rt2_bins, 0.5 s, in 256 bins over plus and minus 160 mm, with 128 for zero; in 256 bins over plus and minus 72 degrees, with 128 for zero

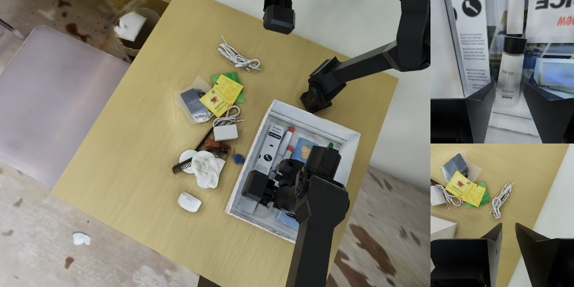R 214 -395 207, 23 7 -97, 32 -95 1, 19. L 24 -16 77, 20 2 -98, -98 -3 -20, 38. Camera 140 68 774, 9 -21 -97, -91 -41 0

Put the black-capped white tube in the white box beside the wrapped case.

0 128 128 128 128 128 128 199 138 134 164 128 128 128 141
